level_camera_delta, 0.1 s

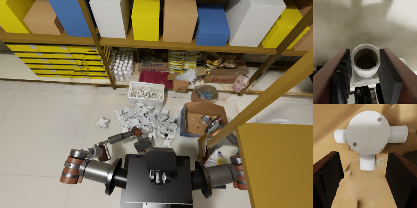R 531 1521 621, 13 88 46, 74 22 -63, 41. L -54 1540 313, 37 78 -51, 90 -16 41, 24. Camera 1607, 2 88 47, 100 -2 0

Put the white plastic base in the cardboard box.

R500500500500500500501 L553454545492480498476
